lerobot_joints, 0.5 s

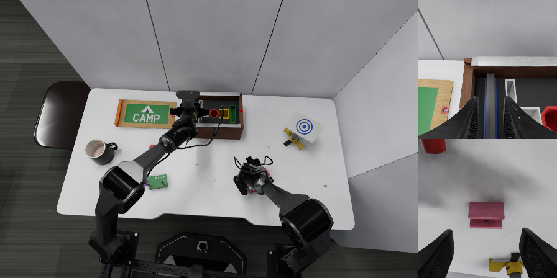R joints 37 108 -52 -42 49 -57, 300 -220 55, 28 -41 -87, 83 55 0, 59. L joints -33 121 -96 51 36 -69, 523 84 178, 76 4 -65, 5 -100 -1, 22. Camera 52 -18 996, 37 3 -93, 7 -100 0
{"right_j1.pos": 37.3, "right_j2.pos": 108.4, "right_j3.pos": -51.8, "right_j4.pos": -42.1, "right_j5.pos": 49.5, "right_j6.pos": -56.8, "right_grip.pos": 59, "left_j1.pos": -32.9, "left_j2.pos": 120.7, "left_j3.pos": -95.9, "left_j4.pos": 50.8, "left_j5.pos": 36.5, "left_j6.pos": -69.0, "left_grip.pos": 22}

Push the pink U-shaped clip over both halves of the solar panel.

{"right_j1.pos": 33.2, "right_j2.pos": 114.3, "right_j3.pos": -50.0, "right_j4.pos": -49.3, "right_j5.pos": 42.4, "right_j6.pos": -51.3, "right_grip.pos": 60, "left_j1.pos": -32.9, "left_j2.pos": 120.7, "left_j3.pos": -95.9, "left_j4.pos": 50.8, "left_j5.pos": 36.5, "left_j6.pos": -69.0, "left_grip.pos": 22}
